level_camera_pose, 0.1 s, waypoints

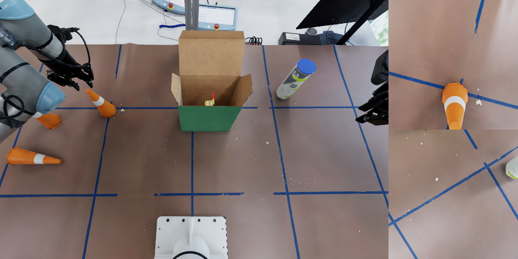R 496 476 229, 0 100 0, 50 0 87, 41. L -410 584 394, 0 100 0, 96 0 26, 46. Camera 796, 1 94 35, 100 -1 0
R624619307500600500550500587041 L398646348500600500596500526046

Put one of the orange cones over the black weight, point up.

R624619307500600500550500587040 L397650348500600500596500526046
